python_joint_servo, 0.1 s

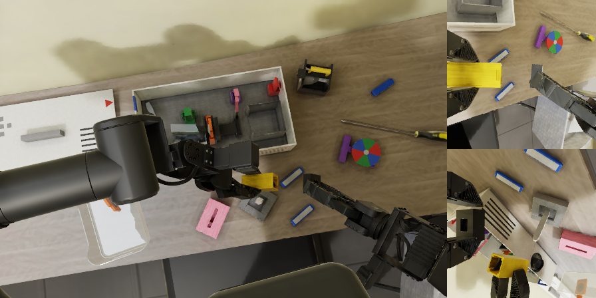R joints 108 -76 -39 -148 79 19 6, 230 -166 148, 59 54 -60, 14 67 73, 41. L joints 101 136 82 -127 58 44 -24, 259 -42 155, -22 -61 -76, -97 18 13, 33. Camera 202 34 990, 16 -3 -99, -16 -99 0
right.servo_j([1.892, -1.330, -0.676, -2.576, 1.373, 0.335, 0.113])
right.gripper.move(0.041)
left.servo_j([1.768, 2.367, 1.440, -2.217, 1.012, 0.761, -0.419])
left.gripper.move(0.033)

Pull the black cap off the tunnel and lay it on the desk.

right.servo_j([1.919, -1.312, -0.666, -2.573, 1.516, 0.340, 0.244])
right.gripper.move(0.000)
left.gripper.move(0.000)
